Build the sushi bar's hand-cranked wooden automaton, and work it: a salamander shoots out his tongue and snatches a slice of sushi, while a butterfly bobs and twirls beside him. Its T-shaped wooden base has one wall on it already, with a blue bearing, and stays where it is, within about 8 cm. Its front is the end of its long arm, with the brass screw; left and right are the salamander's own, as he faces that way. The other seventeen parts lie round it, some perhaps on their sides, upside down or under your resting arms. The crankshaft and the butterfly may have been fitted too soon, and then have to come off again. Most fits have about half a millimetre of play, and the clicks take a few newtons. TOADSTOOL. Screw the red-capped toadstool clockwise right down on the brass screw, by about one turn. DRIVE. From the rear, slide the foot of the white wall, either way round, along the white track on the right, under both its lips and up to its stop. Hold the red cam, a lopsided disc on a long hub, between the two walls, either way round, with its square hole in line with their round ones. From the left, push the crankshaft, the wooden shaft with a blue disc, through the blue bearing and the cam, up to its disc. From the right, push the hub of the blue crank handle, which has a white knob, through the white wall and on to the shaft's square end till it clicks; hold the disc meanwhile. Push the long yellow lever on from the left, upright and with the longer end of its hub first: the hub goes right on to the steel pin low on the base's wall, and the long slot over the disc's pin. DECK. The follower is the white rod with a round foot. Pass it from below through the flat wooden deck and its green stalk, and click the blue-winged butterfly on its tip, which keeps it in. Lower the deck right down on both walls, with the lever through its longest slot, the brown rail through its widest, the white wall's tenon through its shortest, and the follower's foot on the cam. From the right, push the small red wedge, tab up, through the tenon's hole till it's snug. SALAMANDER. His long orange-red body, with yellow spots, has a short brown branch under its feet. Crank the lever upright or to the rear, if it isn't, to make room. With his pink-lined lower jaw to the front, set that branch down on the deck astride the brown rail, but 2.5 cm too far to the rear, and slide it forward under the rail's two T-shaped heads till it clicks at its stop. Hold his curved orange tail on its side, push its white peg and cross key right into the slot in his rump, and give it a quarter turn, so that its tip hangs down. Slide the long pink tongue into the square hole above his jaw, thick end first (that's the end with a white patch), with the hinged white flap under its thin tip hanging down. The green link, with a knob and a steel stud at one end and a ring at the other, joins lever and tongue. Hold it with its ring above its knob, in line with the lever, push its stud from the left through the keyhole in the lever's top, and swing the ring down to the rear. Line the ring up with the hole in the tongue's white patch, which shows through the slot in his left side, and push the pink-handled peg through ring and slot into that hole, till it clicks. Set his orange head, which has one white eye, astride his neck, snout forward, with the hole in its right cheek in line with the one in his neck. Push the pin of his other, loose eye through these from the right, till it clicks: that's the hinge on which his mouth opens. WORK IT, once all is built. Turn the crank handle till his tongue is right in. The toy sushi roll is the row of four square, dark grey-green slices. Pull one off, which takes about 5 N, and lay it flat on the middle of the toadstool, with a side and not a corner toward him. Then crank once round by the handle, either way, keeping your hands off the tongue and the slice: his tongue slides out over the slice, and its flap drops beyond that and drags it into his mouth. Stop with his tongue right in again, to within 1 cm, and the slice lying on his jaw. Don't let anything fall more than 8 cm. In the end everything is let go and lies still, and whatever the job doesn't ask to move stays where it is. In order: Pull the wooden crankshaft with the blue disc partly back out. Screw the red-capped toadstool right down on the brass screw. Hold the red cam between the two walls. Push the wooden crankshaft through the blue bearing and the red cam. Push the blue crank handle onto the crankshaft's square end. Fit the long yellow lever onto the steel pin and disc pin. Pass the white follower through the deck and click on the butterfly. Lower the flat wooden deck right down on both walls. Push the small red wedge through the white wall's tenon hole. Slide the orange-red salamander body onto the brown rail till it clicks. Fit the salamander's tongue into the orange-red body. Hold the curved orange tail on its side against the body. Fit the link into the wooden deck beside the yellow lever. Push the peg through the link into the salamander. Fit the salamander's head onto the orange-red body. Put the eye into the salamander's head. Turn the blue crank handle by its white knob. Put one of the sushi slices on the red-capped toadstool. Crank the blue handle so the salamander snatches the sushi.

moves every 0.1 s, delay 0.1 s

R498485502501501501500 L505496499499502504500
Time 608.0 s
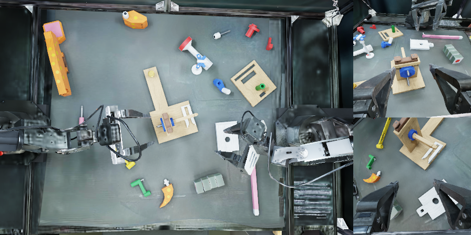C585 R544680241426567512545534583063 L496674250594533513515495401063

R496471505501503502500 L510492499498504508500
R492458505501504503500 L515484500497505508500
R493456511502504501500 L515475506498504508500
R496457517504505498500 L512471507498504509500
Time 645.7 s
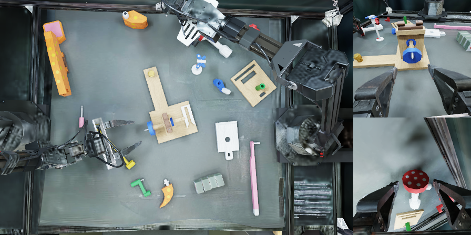C585 R536702331526596512558475578063 L484692248592525531532501405057

R503506498494500504500
R504506497489499509500
R505503500491500508500
R506500503490501510500
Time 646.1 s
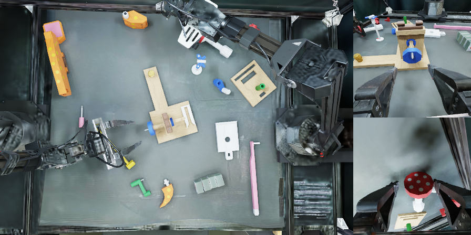C585 R536706329521598503558485580063 L484692248592525531532501405057

R505499502488500512500
R503498502491500510500
R503494504496501506500
R501493503499501503500
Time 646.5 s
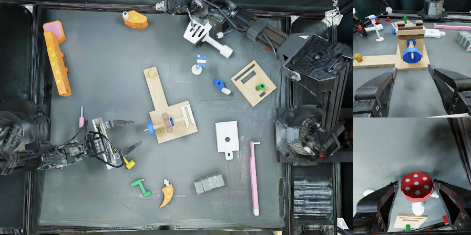C585 R538707329513599492558499581063 L484692248592525531532501405057

R500492502
R501493502
R500492503
R500493503
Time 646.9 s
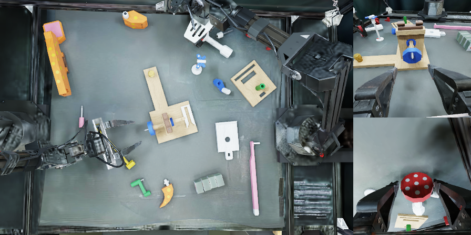C585 R537707329512599491558500581063 L484692248592525531532501405057

R501494503
R500496503
R500498501
hold
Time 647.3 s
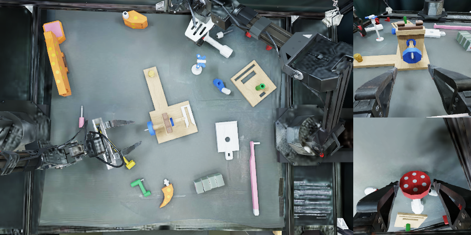C585 R538706329511599491559501581063 L484692248592525531532501405057

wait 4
R497499501
R496498501
R494498501
R493499500
R495501500500500500460
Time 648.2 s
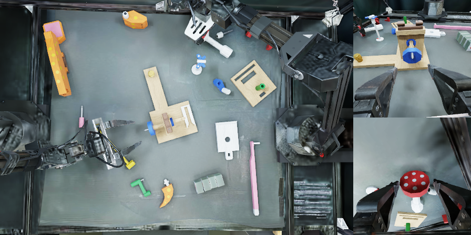C585 R537704330510599492559501581063 L484692248592525531532501405057

R496504498499500499460
R497505498499500499460
R497505498499500499460
R498508497499500499460
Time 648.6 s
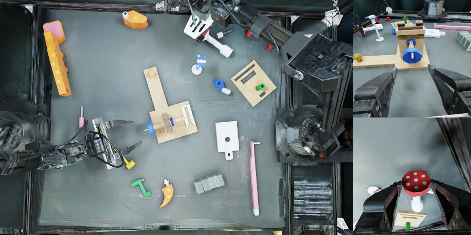C585 R536703331510599492559501581051 L484692248592525531532501405057

R498496497
R499485497
R499474498
R498467498
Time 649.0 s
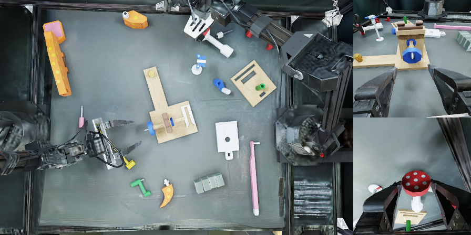C585 R537701330512599490559501581051 L484692248592525531532501405057

R497472500
R497482499
R497491500
R497492500
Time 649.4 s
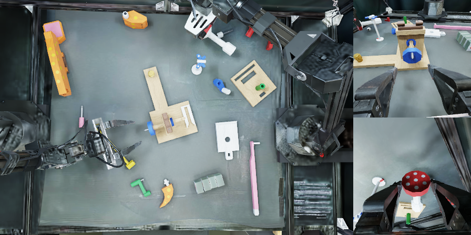C585 R537696330512599490559501581051 L484692248592525531532501405057

R497492500
R498493499
R497494499
R498496499
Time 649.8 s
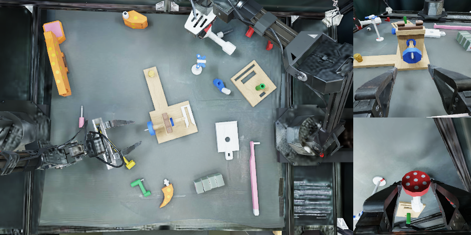C585 R536694330511599491559501581051 L484692248592525531532501405057

R499498500
hold
hold
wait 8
R490498498503498504490 L509489495498500498485
